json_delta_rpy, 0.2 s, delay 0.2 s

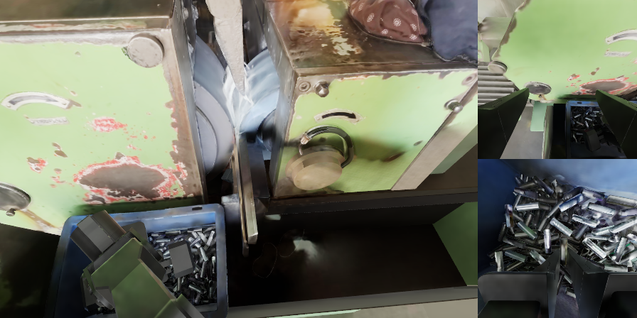R 330 79 75, 25 21 -94, 30 -94 -13, 7. L 354 250 411, 78 -1 -63, -1 -100 1, 86. Camera 179 -101 640, 60 -5 -80, -8 -100 0

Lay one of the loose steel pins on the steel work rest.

{"right": {"position": {"x": 0.6, "y": -0.5, "z": 1.2}, "grip": 0.00}}
